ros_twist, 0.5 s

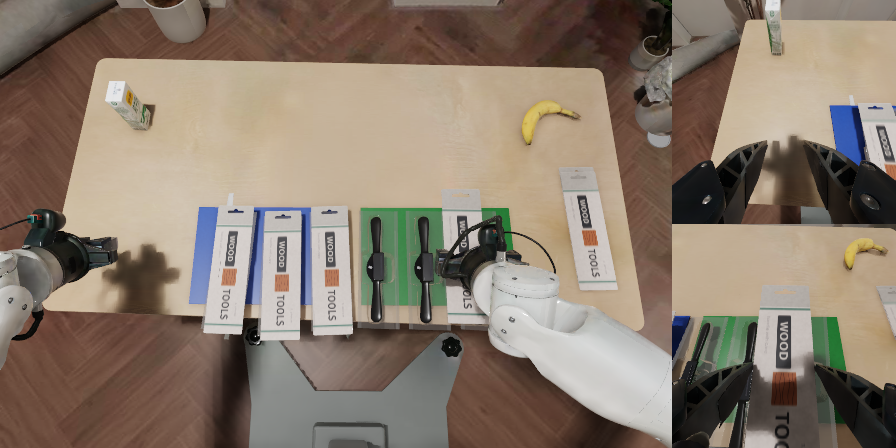R 480 -182 92, 50 3 -87, 5 -100 0, 73. L 450 470 140, 50 3 -86, 6 -100 0, 42. Camera 293 32 854, 29 3 -96, 7 -100 -1

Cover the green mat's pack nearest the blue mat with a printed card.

right_twist: {linear: {x: -0.026, y: 0.076, z: -0.005}, angular: {x: -0.01, y: 0.01, z: -0.02}}
right_gripper: {position: 0.067}
left_twist: {linear: {x: 0.000, y: 0.000, z: 0.000}, angular: {x: 0.00, y: 0.00, z: 0.00}}
left_gripper: {position: 0.042}
